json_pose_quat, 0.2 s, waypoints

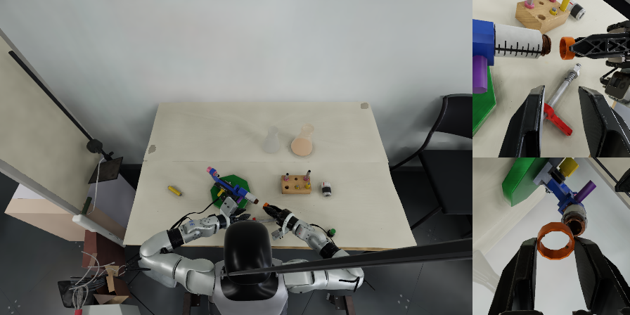R 267 -91 95, 64 73 -22, -39 56 73, 28. L 240 -3 117, 38 -83 -41, -77 -53 35, 27. Camera -96 17 1053, 53 1 -85, -3 -100 -3
{"right": {"position": [0.267, -0.091, 0.095], "rotation": [0.414, -0.003, 0.781, 0.467], "gripper": 0.028}, "left": {"position": [0.240, -0.003, 0.117], "rotation": [0.377, 0.782, -0.307, 0.390], "gripper": 0.027}}

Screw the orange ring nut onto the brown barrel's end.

{"right": {"position": [0.265, -0.088, 0.101], "rotation": [0.468, -0.047, 0.729, 0.497], "gripper": 0.000}, "left": {"gripper": 0.028}}
